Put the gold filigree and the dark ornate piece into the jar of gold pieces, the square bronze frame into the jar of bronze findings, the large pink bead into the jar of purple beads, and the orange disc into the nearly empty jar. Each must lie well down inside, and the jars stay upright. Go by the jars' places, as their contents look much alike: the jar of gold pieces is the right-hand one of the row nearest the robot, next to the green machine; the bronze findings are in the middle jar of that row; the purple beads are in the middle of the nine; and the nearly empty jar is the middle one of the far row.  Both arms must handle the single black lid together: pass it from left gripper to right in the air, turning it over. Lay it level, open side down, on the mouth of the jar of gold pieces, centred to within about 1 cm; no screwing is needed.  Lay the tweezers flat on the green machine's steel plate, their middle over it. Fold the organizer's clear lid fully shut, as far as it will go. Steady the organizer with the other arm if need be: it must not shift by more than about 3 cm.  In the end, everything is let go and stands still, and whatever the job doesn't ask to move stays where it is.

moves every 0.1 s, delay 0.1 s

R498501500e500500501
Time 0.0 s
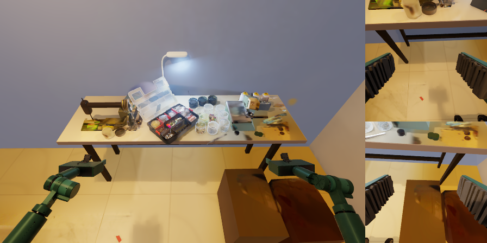C545 R617696371502568573600496501080e618645246 L385699371501570571600501497081e381645247 E500545

R491501501499500502500e499500503 L500497502
R483503502498500505500e497500506 L500498501
R475505502497501508500e496500508 L500498501
R468506501496502510500e495500510 L500498501
R461507500495501511500e493500511 L501498501
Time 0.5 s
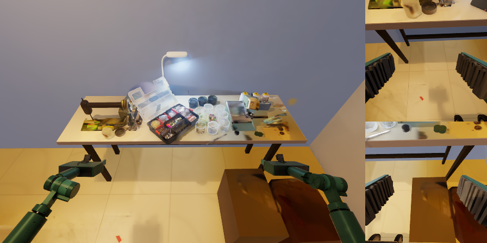C545 R610700371498572570600505498080e617645248 L385699371501570571600501497081e381645247 E500545

R455508499494501512500e492500514
R449508498492503513500e491499516
R445507496491503514500e490498518
R442505494490503514500e489498519
R440504491488503513500e488497520
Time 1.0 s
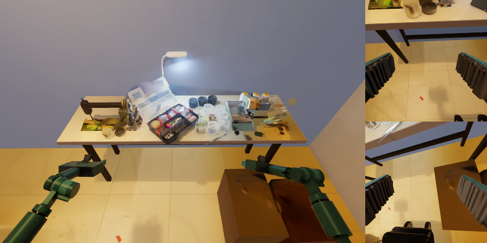C545 R583705368482579559595529489080e612644256 L385699371501570571600501497081e381645247 E500545

R439503488488503512500e487496521
R440501485487504511500e488495521
R442500482486504510500e487494523
R446498480485504508500e487493523
R449497477485505506500e486492524
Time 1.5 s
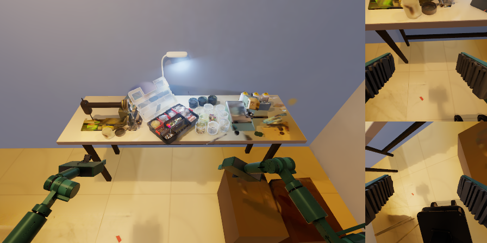C545 R551708360469587539585544470080e605642267 L385699371501570571600501497081e381645247 E500545

R454496477486506503500e486491524
R460496476486506501500e486489524
R467495476487506499500e487488524
R474494477488506497500e487488524
R480494478489507495500e487487523
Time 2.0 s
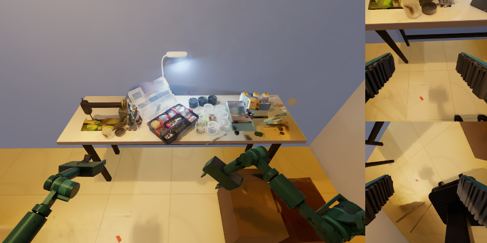C545 R529706346470594518577535447080e598637280 L385699371501570571600501497081e381645247 E500545

R487495481490508493500e487486522
R493494484492509491500e488485522
R498493487495509490500e489485520
R503493490497509490500e490485519
R507493493498510489500e491485518
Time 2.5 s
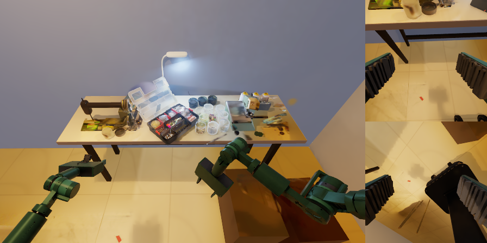C545 R525704336487599506569514429080e591629291 L385699371501570572600501497081e381645247 E500545

R510493496499510489500e490485517
R512492500501510489500e491485515
R513492502502509489500e492486514
R513491503503508491500e494487513
R513491505503508492500e496489511
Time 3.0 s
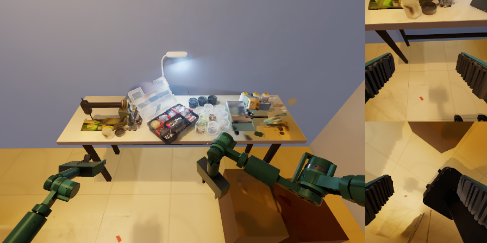C545 R531700335509599507555501416080e586622299 L385699371501570572600501497081e381645247 E500545

R513492505503507492500e495490509
R511492505503506494500e496491508
R509493504503505495500e498493506
R507496503502503496500e498495504
R503498502e500497503
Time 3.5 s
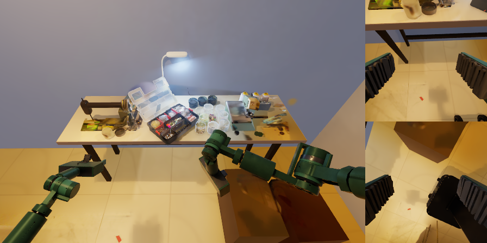C545 R537696337523597510543499410080e584617303 L385699371501570572600501497081e381645247 E500545

R501499501e501499501
hold
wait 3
L506502497499501500500e501500499
L522508487495504501500e506501497
L543514473491507501500e512501494
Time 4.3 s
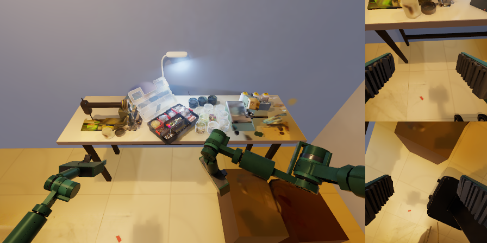C545 R538696337524597511543499410080e584616304 L387700370502571570600502496081e382645246 E500545

L560516460487510502500e517501490
L570516447485512503500e521501488
L575511439484514503500e524500486
L574506432484515504500e526499486
L570498429485514504500e526498485
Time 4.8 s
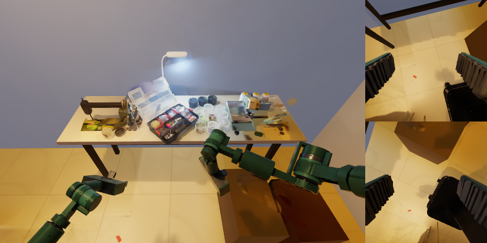C545 R538696337524597511543499410080e584616304 L422707343511587548596503473081e392645241 E500545

L561492430486514503500e525497485
L551488437488513503500e523496487
L540487446490511503500e520496489
L528488460493508502500e515497492
L516492476496505501500e508498495
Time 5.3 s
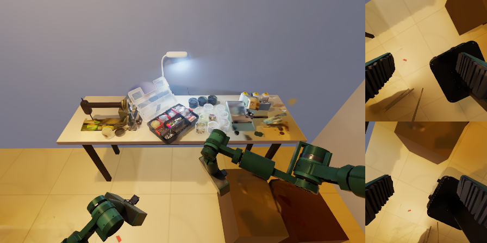C545 R538696337524597510543499410080e584616304 L450701310513596524587500451081e403643234 E500545

L506497491e503499498
hold
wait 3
B505502501
B509504501
B514506500
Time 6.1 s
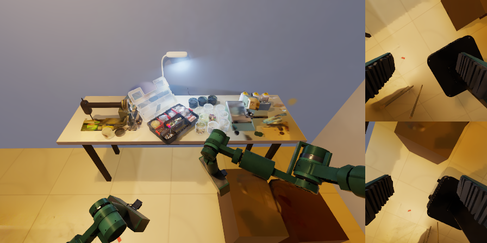C545 R537696337524597510543499410080e583616304 L452700306513597521586500448081e405643233 E500545

B517507500
B518508500
B518508500
B518508500
B518508500
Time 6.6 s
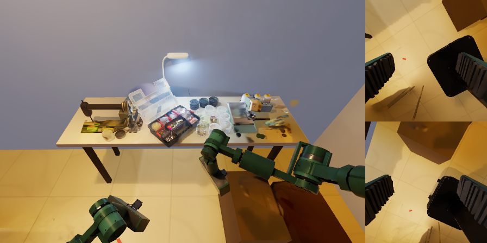C545 R536693343524597510543499410080e582613310 L451697312513597521586500448081e403640239 E500545

B518508500
B518508500
B518508500
B518508500
B518508500
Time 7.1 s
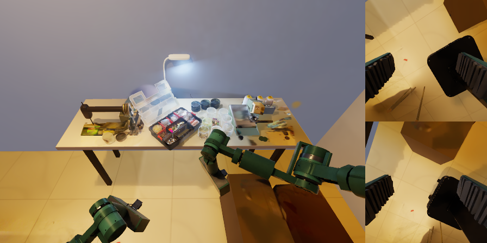C545 R538692338524597510543499409080e584612304 L452696307513597521585500448081e405639235 E500545

B518508500
B518508500
B518508500
B518508500
B518508501
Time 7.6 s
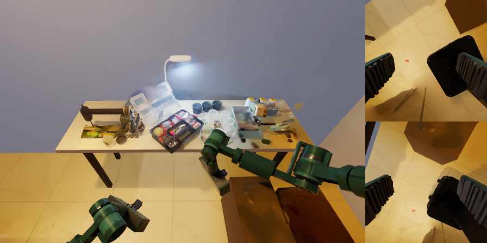C545 R535694341524597510543499410080e582614307 L450698310513597521586500448081e403640237 E500545

B518508500
B518508500
B518508500
B518508500
B518508500
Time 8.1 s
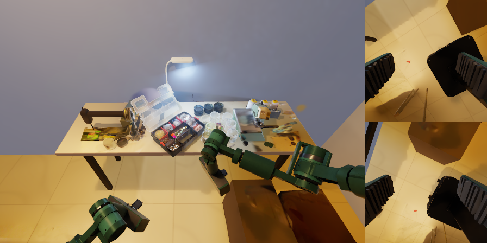C545 R538694341524597510543499410080e585615308 L453698310513597521586500448081e406641237 E500545

B517508500
B517508500
B517508500
B518508500
B518508500
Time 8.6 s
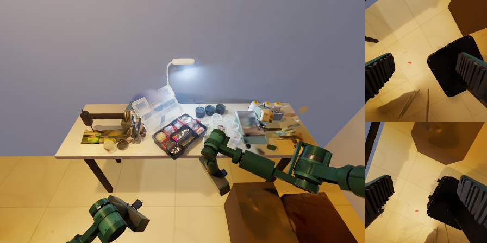C544 R540692341524597511543499410080e586613308 L455696310513597521586500449081e408639237 E500545

B518508500
B518508500
B518508500
B518508500
B518508500
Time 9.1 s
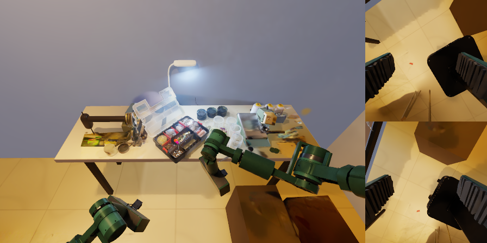C545 R539694340524597510543499410080e585614306 L454698309513597521586500448081e407641236 E500545

B518508500
B518508500
B518508500
B518508500
B518508500
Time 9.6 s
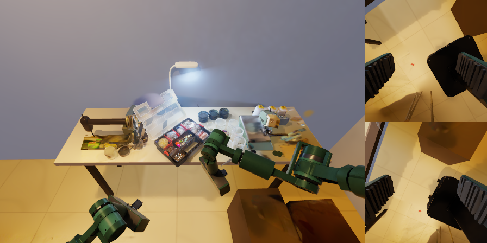C545 R540694338523597511543499410080e586614305 L455698307513597521586500449081e408641234 E500545

B518508500
B518508500
B518508500
B518508500
B518508500
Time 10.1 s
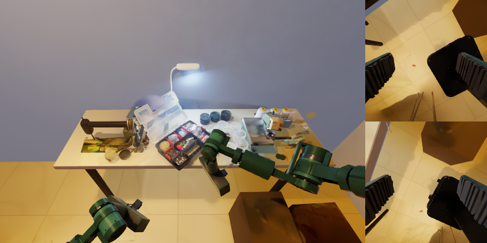C545 R535695340524597510543499410080e581616307 L450700309513597521586500448081e402642236 E500545

B518509500
B518509500
B518508500
B518508500
B518508500
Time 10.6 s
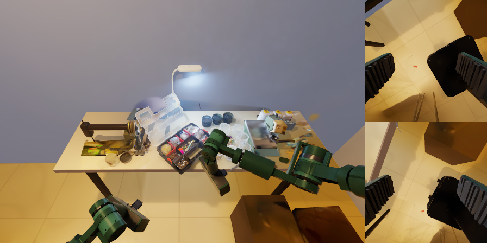C545 R538690340524597510543499410080e584611306 L452695309513597521586500448081e405637236 E500545

B518508500
B518508500
B518508500
B518508500
B518508500
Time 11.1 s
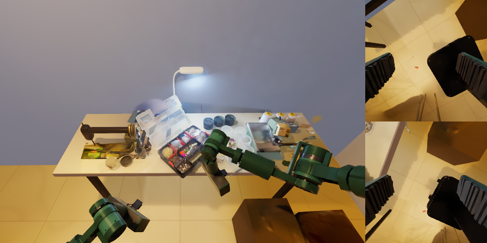C545 R536695339524597510543499410080e583615305 L451699308513597521586500448081e404642235 E500545

B518508500
B518508500
B518508500
B518508500
B518508500
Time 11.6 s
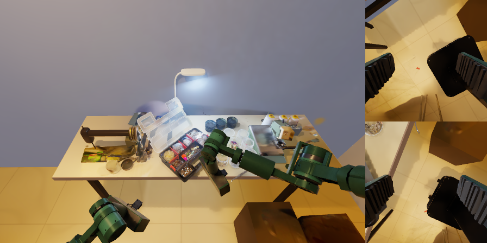C545 R538696339524597510542499409080e584616305 L453700308513597521585500448081e406643235 E500545

B518508500
B518508500
B518508500
B518508500
B518508500
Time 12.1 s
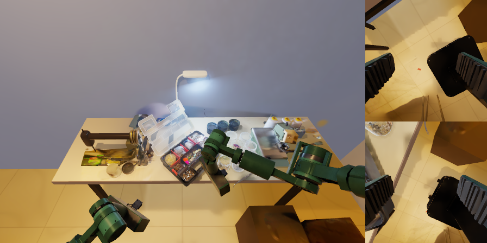C545 R536699335524597510542499409080e581619301 L450703305513597521585500448081e402646232 E500545

B518508500
B518508500
B518508500
B517508500
B518508500
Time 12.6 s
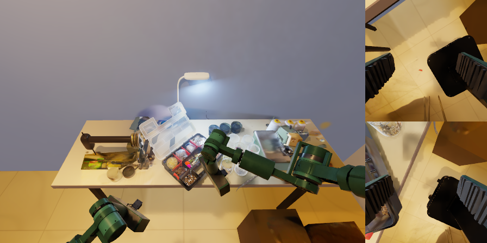C545 R540695344524597511543499410080e586615311 L455699313513597521586500448081e408641240 E500545

B518508500
B518508500
B518508500
B518508500
B518508500
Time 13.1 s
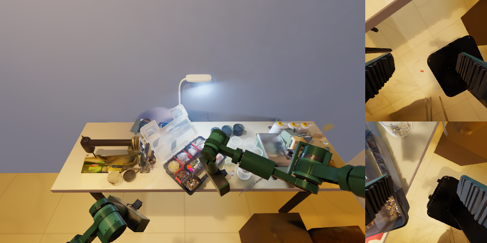C545 R544696338524597510543499410080e590617304 L458700307513597521586500448081e411643234 E500545

B518508500
B518508500
B518508500
B518508500
B518508500
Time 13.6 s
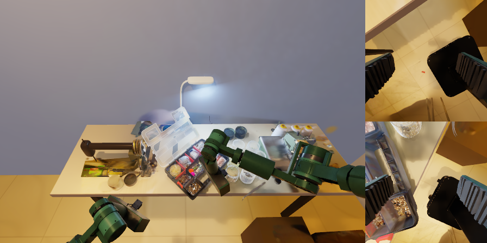C545 R540693339524597510543499410080e586613305 L454697308513597521586500448081e407640235 E500545

B518508500
B518508500
B518508500
B518508500
B518508500
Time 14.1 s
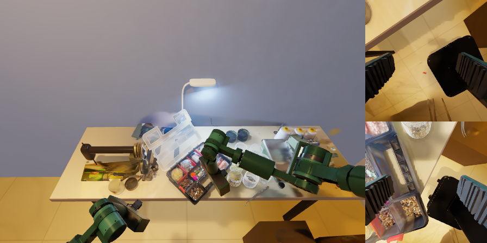C545 R543695342524597511543499410080e589615308 L458699310513597521586500449081e411642237 E500545

B518508500
B518508500
B517508500
B517508500
B517508500
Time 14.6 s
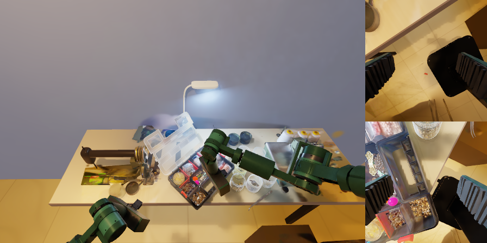C545 R535689341523597511543499410080e581610308 L449694309513597521586500449081e402636236 E500545

B518508500
B518508500
B518509500
B518509500
B518508500
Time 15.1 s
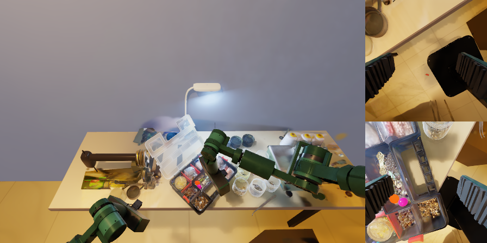C545 R537693341523597511543499410080e583614307 L452698309513597521586500449081e405640236 E500545

B518508500
B518508500
B518508500
B518508500
B518508500
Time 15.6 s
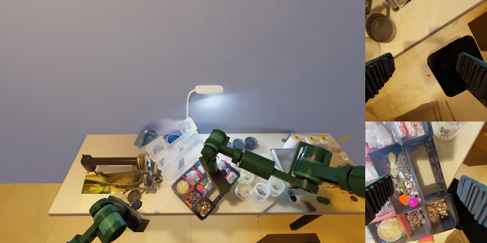C545 R539694342523597511544499410080e585614309 L454698310513597521586500449081e407641237 E500545

B518508500
B518508500
B518508500
B518508500
B518508500
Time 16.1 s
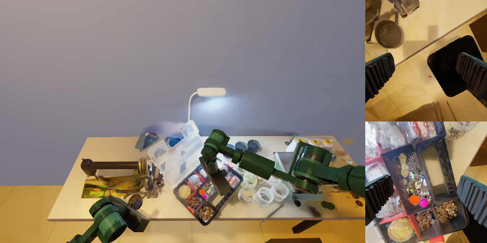C545 R540695341524597511543499410080e586616308 L454699310513597521586500449081e407642237 E500545

B518508500
B518508500
B518508500
B513506500
B509504500
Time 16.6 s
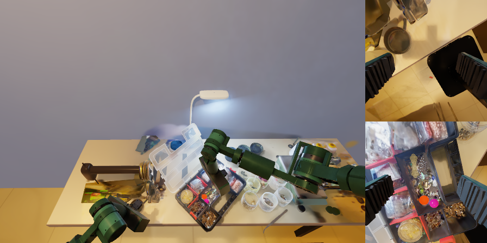C544 R539691341524597510543499410080e585612307 L453695310513597521585500448081e406638237 E500545

B505502500
hold
hold
hold
hold
R497502497501500500460
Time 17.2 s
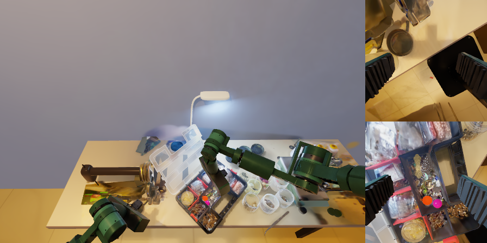C545 R541694341524597510543499409080e587615307 L455698310513597521585500448081e408641238 E500545

R494504493501500500460
R495503495500500500467
R496505496500500500479
R496507496501500500490
R497506497
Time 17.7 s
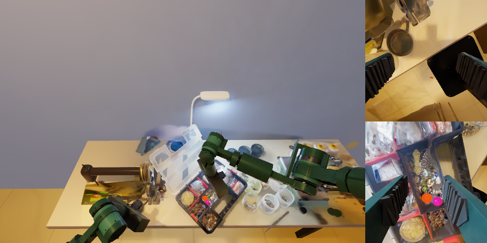C545 R539696340524596512543501410041e585615306 L455698310513597521585500448081e408641238 E500545

R499506499
R500507500
R500506500
R500505500
R500505500
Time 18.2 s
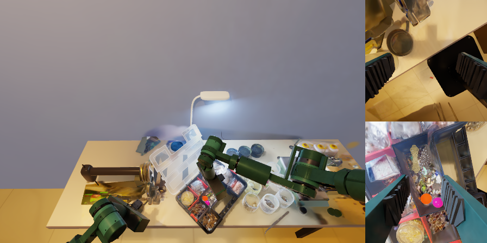C545 R538699339524596512542501409039e584616305 L455698310513597521585500448081e408641238 E500545

R500505500
R500505500
R500504500
R500504500
R500504500
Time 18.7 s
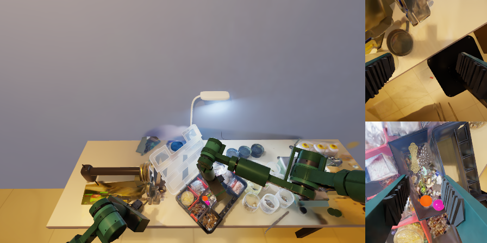C545 R538702339524596512542501409039e584616304 L455698310513597521585500448081e408641238 E500545

R500502500
R500502500
R500504500
R500504500
R500503500
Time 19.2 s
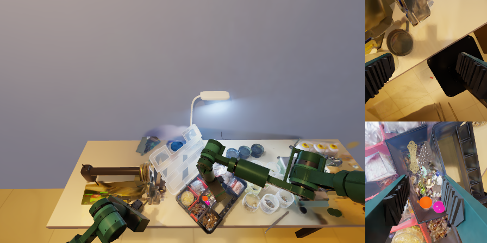C545 R538703339524596512543501410039e583617304 L455698310513597521585500448081e408641238 E500545

R500504500
R500504500
R500504500
R500502501
hold
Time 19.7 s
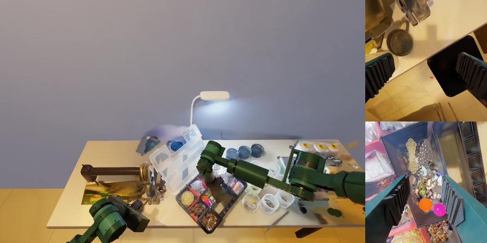C545 R538705339524596512543501410039e583617303 L455698310513597521585500448081e408641238 E500545

hold
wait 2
R499502499500497500495
R498503498500494500495
R499505499500496500494
R500506500500499500494
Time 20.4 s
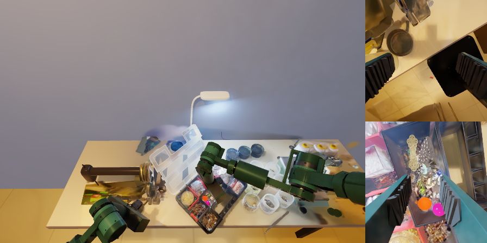C545 R538706339523596513547501412033e583617303 L455698310513597521585500448081e408641238 E500545

R500505500500500500494
R499504500
R500504500
R500504500
R500504500
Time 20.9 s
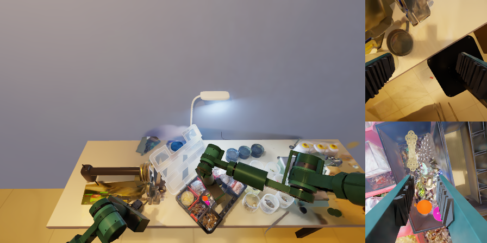C545 R538709339523596513547501412027e582618302 L455698310513597521585500448081e408641238 E500545

R500504500
R500504500
R500503500
R499503500
R500503500
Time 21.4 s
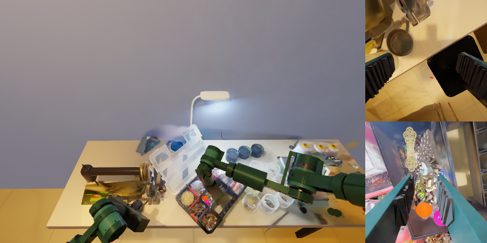C545 R538711339523596513547501412027e582618302 L455698310513597521585500448081e408641238 E500545

R500503500
R500504500
R500504500
R500503500
hold
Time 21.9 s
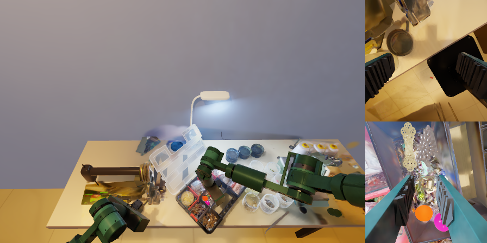C545 R538712339523596513547501412027e581618302 L455698310513597521585500448081e408641238 E500545

hold
hold
hold
R500501500
R500502500
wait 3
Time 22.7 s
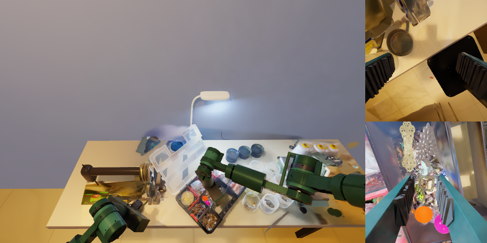C545 R538713339523596513548501412027e580618301 L455698310513597521585500448081e408641238 E500545

hold
R500501500
R499502500
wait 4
R500500500500500500495
R500501500500500500495
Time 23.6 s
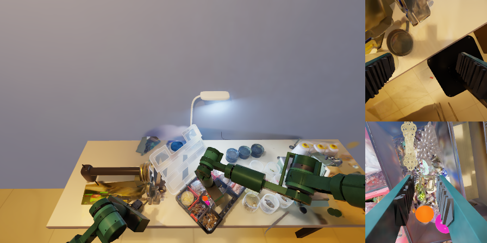C545 R537713339523596513548501412026e580618301 L455698310513597521585500448081e408641238 E500545

R500501500500501500494
R500500500500501500494
R500500500500500500494
R500501500500500500494
R500501500500500500495
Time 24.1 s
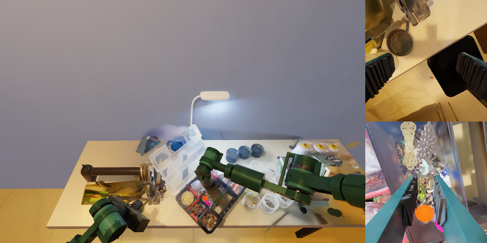C545 R537713339523596513547501412019e580617301 L455698310513597521585500448081e408641238 E500545

R500500500500500500495
R500496500500500500507
R500493500
R500491500
R500490500
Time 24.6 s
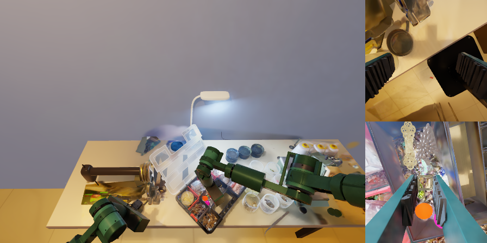C545 R537712338523596513547500412019e580618302 L455698310513597521585500448081e408641238 E500545

R500489500
R501488500
R500488501
R500489500
R500488500
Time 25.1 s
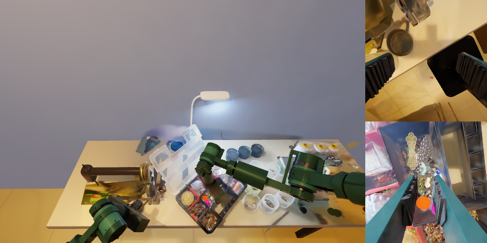C545 R537705338523596513547500412019e583617303 L455698310513597521585500448081e408641238 E500545

R501488500
R501493500
R500499500
hold
hold
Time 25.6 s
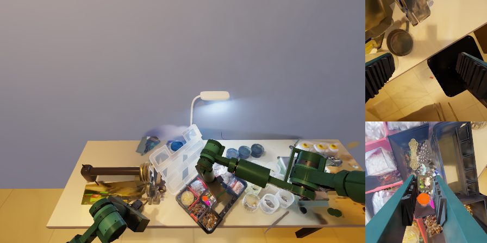C545 R538702338523596513547500412019e585617304 L455698310513597521585500448081e408641238 E500545

R503501501e504501501
R513503504500500501500e515504502
R526505507500499502500e530508502
R538506507500498501500e542510502
R549506506500498501500e551509501
R557504504501497501500e561507498
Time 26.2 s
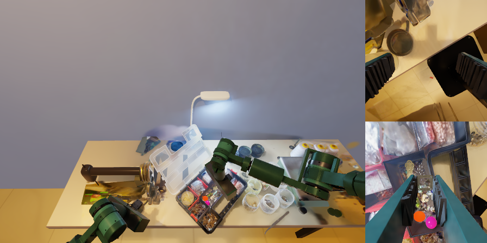C545 R550703341520597514549502413019e598619305 L455698310513597521585500448081e408641238 E500545

R563501500501495500500e567503495
R566497495500494500500e569498493
R566492490500493499500e569493490
R563489485500492498500e565488488
R558487482500492498500e559484487
